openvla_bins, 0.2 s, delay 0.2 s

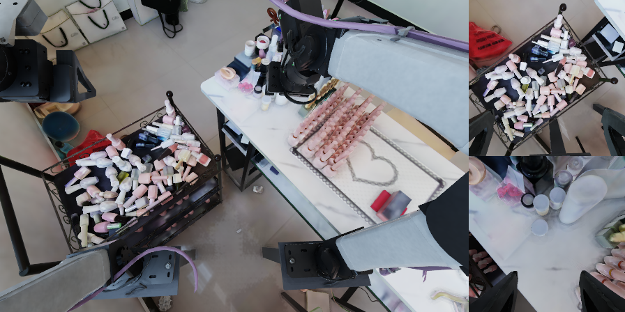R 124 -180 513, -2 -11 99, 100 5 2, 51. L -282 -104 312, -3 -3 100, 100 -2 3, 90. Camera 665, 3 -41 -91

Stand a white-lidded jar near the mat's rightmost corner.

129 128 149 128 127 127 143 128 128 128 128 128 128 255
